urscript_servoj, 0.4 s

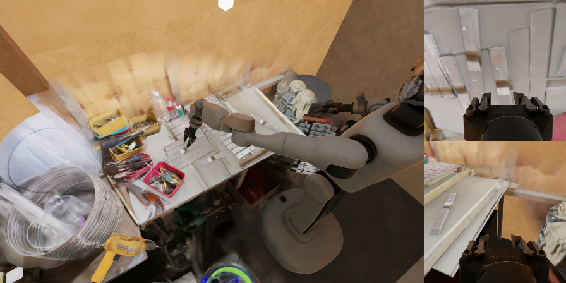R joints -59 -12 -31 127 73 15 15, 385 -319 150, 77 28 -57, 34 -94 1, 45. L joints -14 -52 88 -35 0 6 64, 626 562 60, 6 39 -92, -100 3 -5, 45. Camera -75 755 1079, 51 -28 -81, -49 -87 -1
servoj([-1.0340, -0.2138, -0.5414, 2.2194, 1.2779, 0.2550, 0.2556]) # right
rq_move(142) # right
servoj([-0.2446, -0.9065, 1.5382, -0.6174, -0.0073, 0.1040, 1.1153]) # left
rq_move(142) # left

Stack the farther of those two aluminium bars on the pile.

rq_move(141) # right
servoj([-0.1526, -0.9708, 1.5255, -0.4879, -0.0280, 0.0670, 1.0644]) # left
rq_move(139) # left
